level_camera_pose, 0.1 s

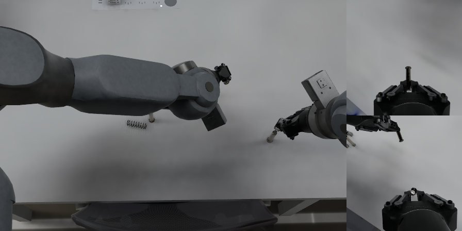R 252 887 338, -19 93 31, 85 0 52, 16. L 116 906 479, 30 78 55, -84 49 -23, 11. Camera 1011, 0 93 37, 100 0 0
R563722334481593531585500552016 L529727370530578555416549477011

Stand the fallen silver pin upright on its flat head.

R563722334481593531585500552009 L528728368530575558411544489001
